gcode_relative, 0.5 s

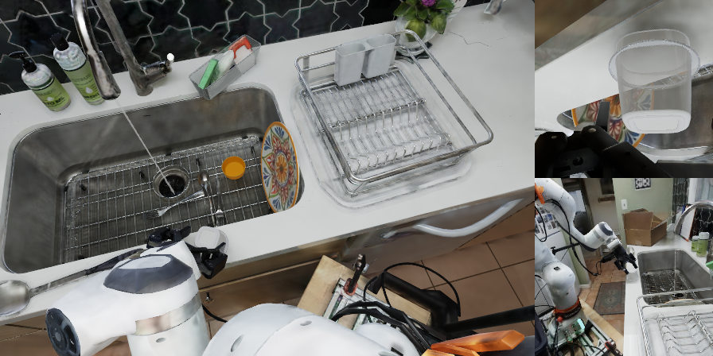R 371 -123 58, 3 -66 -75, 100 8 -3, 81. Camera 136 -2 748, 25 -40 -88, -86 -51 -2

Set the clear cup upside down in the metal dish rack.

G91 G1 X-0.2 Y0.1 Z-2.3 A19.1 B1.6 C0.0 S80.7
